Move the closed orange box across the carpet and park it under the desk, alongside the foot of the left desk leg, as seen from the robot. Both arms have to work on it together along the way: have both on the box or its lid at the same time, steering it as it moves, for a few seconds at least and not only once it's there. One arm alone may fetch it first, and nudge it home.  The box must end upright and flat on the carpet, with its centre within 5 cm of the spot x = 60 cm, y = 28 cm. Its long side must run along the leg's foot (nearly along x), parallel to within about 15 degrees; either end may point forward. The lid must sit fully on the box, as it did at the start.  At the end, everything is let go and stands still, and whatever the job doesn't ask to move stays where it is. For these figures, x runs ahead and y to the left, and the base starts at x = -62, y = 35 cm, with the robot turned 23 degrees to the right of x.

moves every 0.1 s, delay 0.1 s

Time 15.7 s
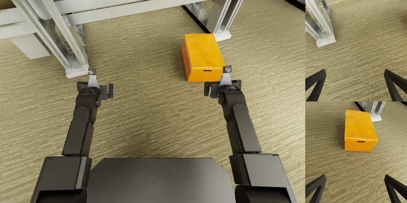C560 R578632351513554583599484495099e580608234 L437632350489553584599515503099e433608233

B520494497
B520494497
B520494496
B519494496
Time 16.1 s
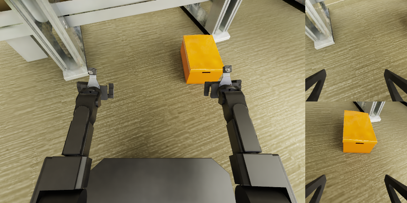C560 R578632351513554583599484495099e580608234 L437632350489553584599515503099e433608233

B519494496
B519493496
B520494497
B520494497
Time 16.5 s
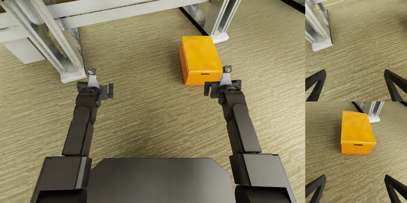C560 R578632351513554583599484495099e580608234 L437632350489553584599515503099e433608233

B520494496
B520494496
B520494496
B520494496
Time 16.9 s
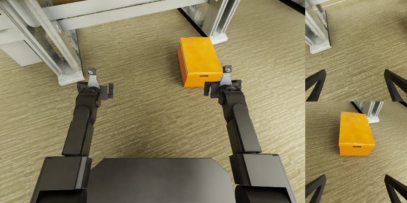C560 R578632351513554583599484495099e580608234 L437632350489553584599515503099e433608233

B520494497
B520494497
B520494496
B520494496
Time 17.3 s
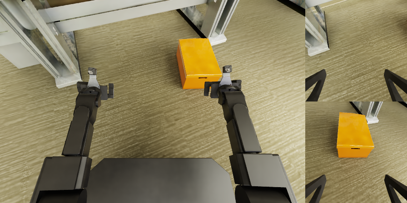C560 R578632351513554583599484495099e580608234 L437632350489553584599515503099e433608233

B520494496
B520494496
B520494496
B520493497
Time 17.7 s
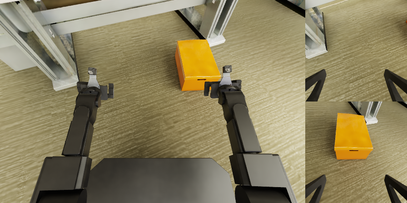C560 R578632351513554583599484495099e580608234 L437632350489553584599515503099e433608233

B520493497
B520494496
B520494496
B520494496
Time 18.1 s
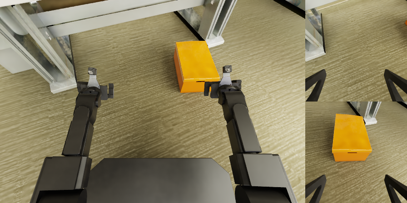C560 R578632351513554583599484495099e580608234 L437632350489553584599515503099e433608232

B520494496
B520494496
B520494496
B520494496
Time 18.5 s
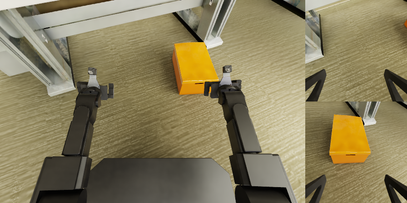C560 R578632351513554583599484495099e580608234 L437632350489553584599515503099e433608232

B520494497
B520494497
B520494496
B520494496
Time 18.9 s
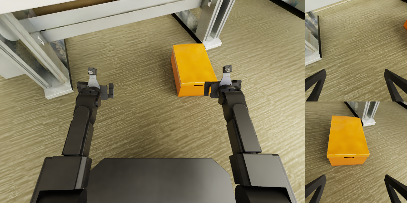C560 R578632351513554583599484495099e580608234 L437632350489553584599515503099e433608233

B520494496
B520494496
B520494496
B520494496
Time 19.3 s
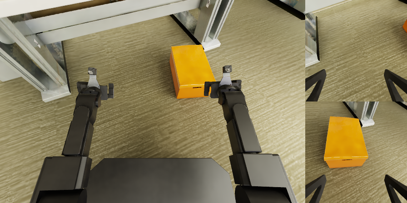C560 R578632351513554583599484495099e580608234 L437632350489553584599515503099e433608233

B520494497
B519494497
B519494497
B519494496
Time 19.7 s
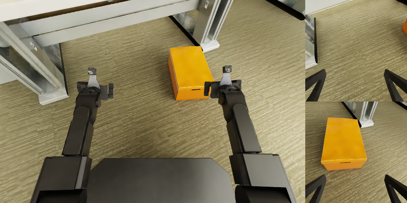C560 R578632351513554583599484495099e580608234 L437632350489553584599515503099e433608233

B520494496
B520494496
B520494496
B520494496
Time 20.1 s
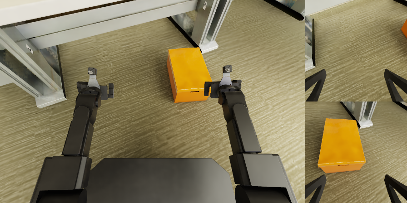C560 R578632351513554583599484495099e580608234 L437632350489553584599515503099e433608233

B520494496
B520494496
B520494496
B520494497
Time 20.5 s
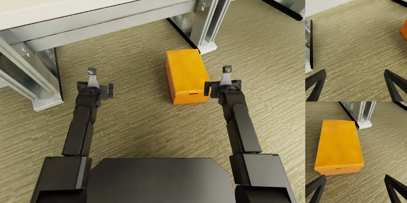C560 R578632351513554583599484495099e580608234 L437632350489553584599515503099e433608232

B520494497
B520494496
B520494496
B520494496
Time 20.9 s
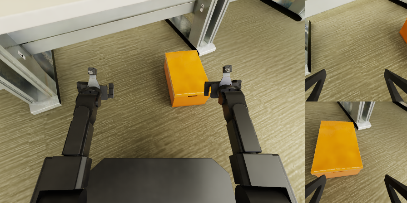C560 R578632351513554583599484495099e580608234 L437632350489553584599515503099e433608233

B520494496
B520494496
B520494496
B520494497
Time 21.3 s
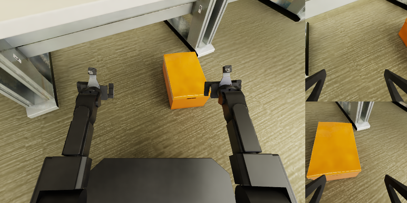C560 R578632351513554583599484495099e580608234 L437632350489553584599515503099e433608232

B520494497
B520494496
B520494496
B520494496
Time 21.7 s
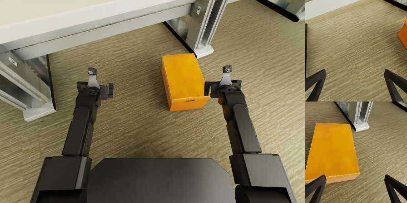C560 R578632351513554583599484495099e580608234 L437632350489553584599515503099e433608232

B520494496
B520494496
B520494497
B520494497
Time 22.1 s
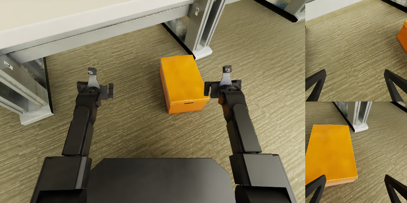C560 R578632351513554583599484495099e580608234 L437632350489553584599515503099e433608233

B520494496
B520494496
B520494496
B520494496
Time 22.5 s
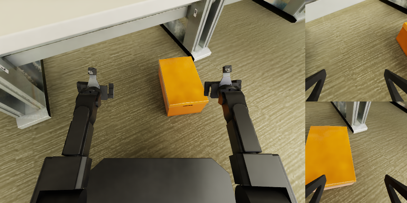C560 R578632351513554583599484495099e580608234 L437632350489553584599515503099e433608233

B520494496
B520494496
B520494496
B520494497
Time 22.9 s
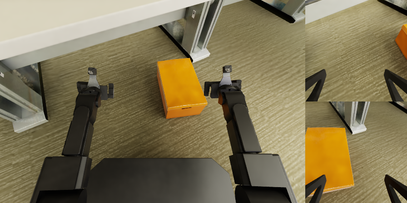C560 R578632351513554583599484495099e580608234 L437632350489553584599515503099e433608233

B520494497
B520494496
B520494496
B520494496
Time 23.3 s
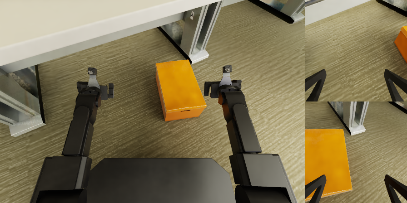C560 R578632351513554583599484495099e580608234 L437632350489553584599515503099e433608233

B520494496
B520494496
B520494496
B520494497
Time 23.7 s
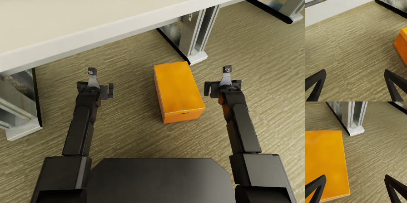C560 R578632351513554583599484495099e580608234 L437632350489553584599515503099e433608232

B520494497
B520495496
B520495496
B520494496
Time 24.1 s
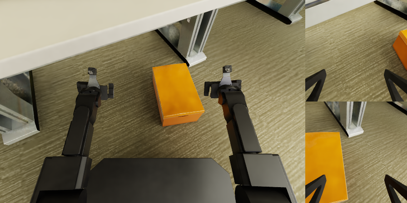C560 R578632351513554583599484495099e580608234 L437632350489553584599515503099e433608232

B515495497
B510497499
B506498499
hold
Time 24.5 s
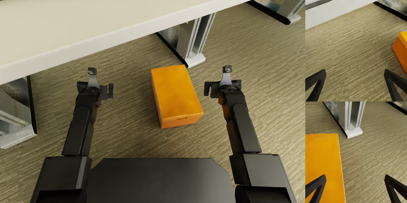C560 R578632351513554583599484495099e580608234 L437632350489553584599515503099e433608232

hold
hold
hold
R504506500497503507460 L509510499497497493460
R508512500494506514460 L519519498494494486460
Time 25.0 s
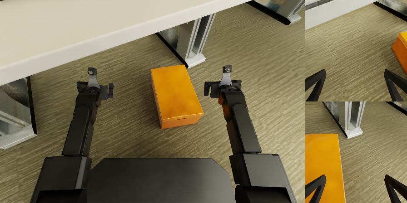C560 R578632351512556582599487494085e579608234 L437633350489554584599513504085e435609233

R513515500493507516460 L528524499493493481460
R509513503493507516460 L530526500492493480460
R508512504493507516460 L523525501492492482460
R506513504493507517467 L521524501492492482468
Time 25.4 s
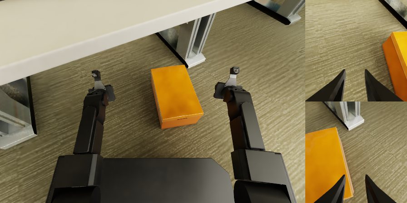C560 R583638350506567574598508485014e579608236 L446641349495564577598489515013e444610234

R507513503493508516486 L523526500492492481487
R506513503493508517500 L522525500492492481500
R504512504493507517500 L522526499492493481500e511500511
R506512504493507517500 L520525500492493482500e507499511
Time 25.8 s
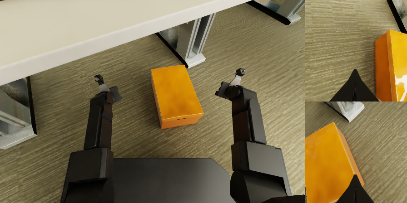C560 R586644350496575566592528474000e577608240 L453650348506571570589465529000e451611237

R505512504493508517500 L519525500491494484500
R505513503492508516500 L520524501492493482500
R502512503493507517500 L521524501492493481500
R502511503493507517500 L519527498491493481500e503498513
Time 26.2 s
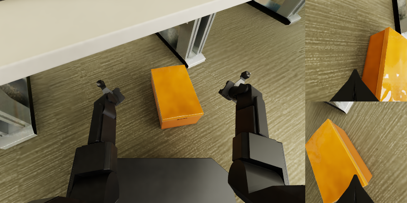C560 R588649350483580558579546459000e577606246 L460660348519576563573447543000e454610242

R503512502492507517500 L516526499491492482500e499498513
R503511503493507517500 L512526498491494485500
R504510503493508517500 L510524500492493483500
R505510502492508517500 L509525500492492482500
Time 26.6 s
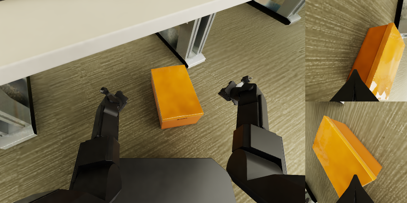C560 R588653350470580552563558448000e577605251 L463667347529576558556438554000e454609246

R507509503492508516500 L512526499491493482500
R509508503493508516500 L513527498491493482500e493495519
R507508503493507516500 L512526498491493482500e489494520
R506509501492507516500 L505528496490495484500
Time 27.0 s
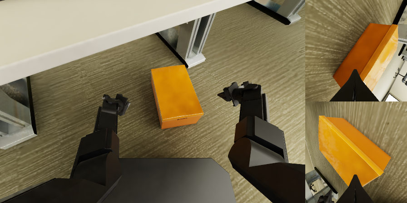C560 R589657350455576547541564435000e580602258 L468677347544572554530432567000e452607254

R505508502492508517500 L505526497491493483500
R504508502492508517500 L506526497491493482500
R503508501492507517500 L508514495490493482500
R503507501492507517500 L506503493488493482500
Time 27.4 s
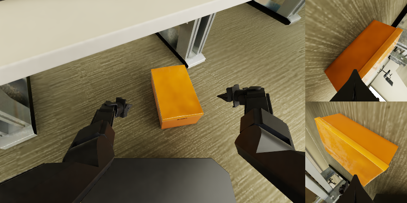C560 R590660350444570544522564426000e584597264 L469683347554567550509435576000e448604261

R502519501495505510500 L506502499495495489500
R502524501498502504500 L504510502499498497500
R496524495497500505500 L503509501
R495516493496500505500e523482516 L504512497497500498500e494501509
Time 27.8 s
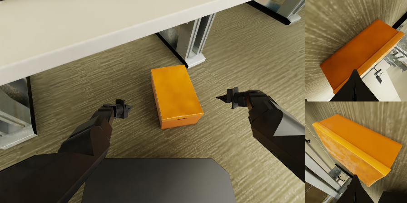C560 R591667350440567544514563423000e593589271 L469684348558564551500437578000e445602265

R497513497e512495509 L503510499e500510499
R498511498 L506513491497502499500
R501511500 L502506498
R502511501 L505505499
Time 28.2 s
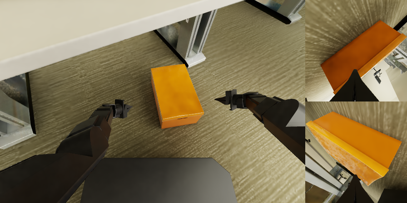C560 R589668350439566543512562422000e596585274 L468683347558564550500439579000e445601265

R502510501 L509505499
R503509502 L510518498
R503509502 L506518496
R503509502 L504515492496500498500
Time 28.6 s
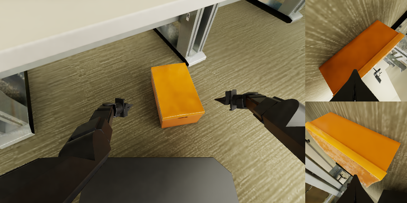C560 R590668350438566543512562422000e597585274 L471684346559564550500438578000e446603263

R502509502 L499505500
R502510502 L500503500
R502510501 L505517497
R501510501 L506517497
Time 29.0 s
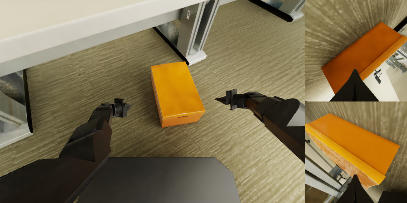C560 R590667350439566543512562422000e597585274 L469681349557562554501434575000e446603262

R500511500 L505515493495501498500
R500512500 L498504500
R500512500 L499501502
R500512500 L502516499
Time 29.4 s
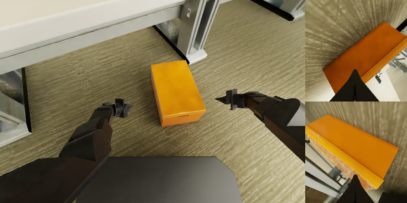C560 R590667350439566543512562422000e597585274 L469680348558564551500438578000e447603263

R500512500 L507518496
R500512500 L506515492495500498500
R500512500 L498503501
R500512500 L499500502
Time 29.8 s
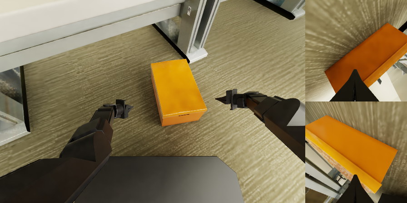C560 R590667350439566543512562422000e597585274 L470681347558564551500438578000e447603262

R500511500 L502505498
R500511500 L503510498
R500511500 L501509498
R500511500 L501505498
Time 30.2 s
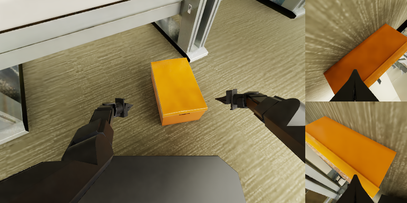C560 R590667350439566543512562422000e597585274 L470680347558563551500437578000e448604260

R500513500 L501502498
R500511500 L501504499
R500511500 L501506500e498512496
R500511500 L500505498e497512496
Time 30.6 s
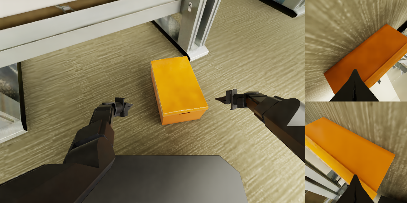C560 R590667350439566543512562422000e597585274 L472678347559563551498437578000e449605258

R500511500 L497503497
R500511500 L493505498
R500511500 L496504500
R500510500 L497502499
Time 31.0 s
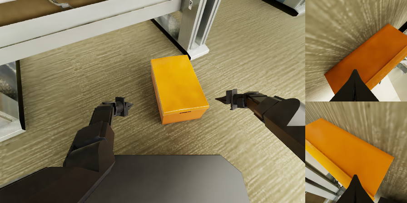C560 R590667350439566543512562422000e597585274 L471676347558563551499438578000e449605257

R500510500 L497503499
R500511500 L499503498
R500511500 L500505497
R500511500 L501503498
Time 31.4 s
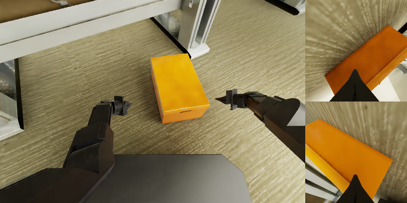C560 R590667350439566543512562422000e597585274 L470674347558563551499438578000e449606256

R500511500 L502504497
R498506500 L505502498e499508496
R496500499 L507502497e499505497
R494496498e469534479 L506501496
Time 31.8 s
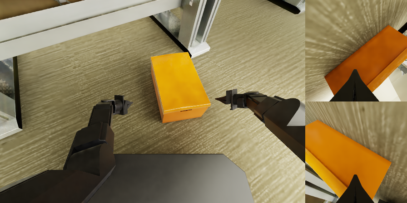C560 R590667350439566543512562422000e595587273 L472673348558562552500436577000e450606256

R492494497e465538476 L505500495e501503496
R491497500503501497500e469533478 L506497500
R492499499503501498500 L507498498
R496499499 L504500497
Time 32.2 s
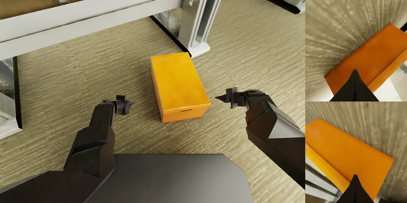C560 R589663351440567544513562423000e588593269 L473673347558564551500438578000e450606256

R496501499 L504499497
R493506496 L503499497
R491508494 L502499497
R491508494 L502499497
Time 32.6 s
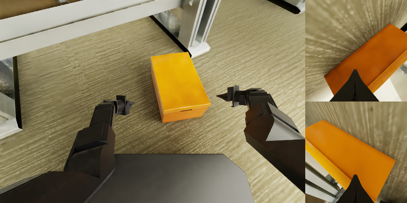C560 R590662352441567545513563424000e587594267 L474673347558564551500438578000e450606255

R491508494 L502499498
R493507495 L502500498
R498504498 L502500499
hold
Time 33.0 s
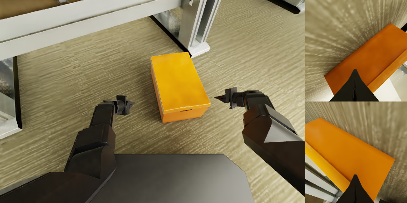C560 R588664350440566544513563423000e586595267 L474673347558564551499438578000e450606255

hold
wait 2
R490510498 L494501499
R479520496 L489501498
R474521494 L486502499
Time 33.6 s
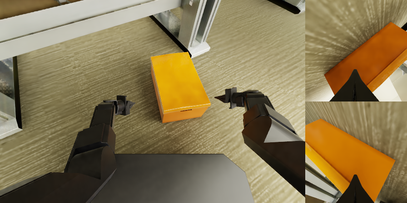C560 R587665351442567546513564424000e585596267 L475672346559563550499438578000e450606254

R467519490497499503500 L494502499
R468514491 L503502499
R466510493500501501500 L512502499
R467505496501502501500 L521501499
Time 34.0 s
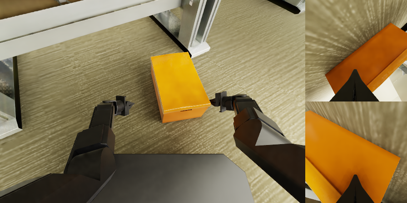C560 R573671348440567544512562422000e577599264 L476673346558563551499438579000e452607254

R467501499501503502500 L522501500
R461502499500503504500 L520501501e504501501
R464502499501502504500 L514501500e500501501
R465502497501503503500 L514502499
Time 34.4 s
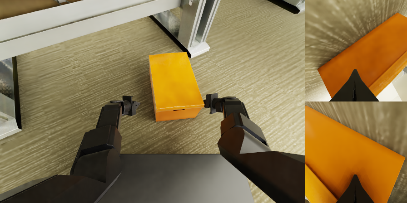C560 R562671348439564547507563422000e568603261 L484672346559563550499438578000e455607254

R467503496500505502500 L512502500
R470502496500504502500 L514501500
R472501497 L515502500
R478501498500502501500 L512503500
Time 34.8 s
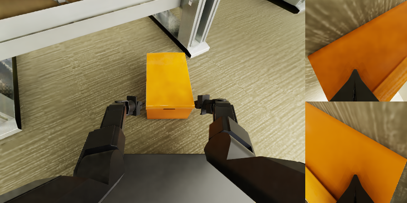C560 R552672347441564549502562422000e559605258 L489672346558563551499438578000e456607254

R482501499 L513502500e499500503
R482501498 L513502499e497500503
R478501498 L515501497500503499500
R473503497500498502500 L516502497
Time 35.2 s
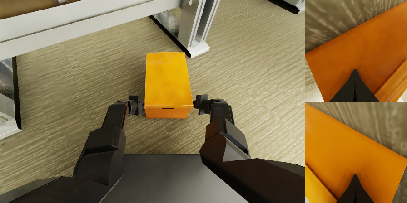C560 R553672347445565553500563422000e557606257 L490672347556564552500438578000e456607254

R470502497500497503500e493503496 L519501498
R467502496499497504500e493503496 L522501497499502497500
R466503495499495503500 L526501496499503497500
R464503495499495504500 L529501496499503497500
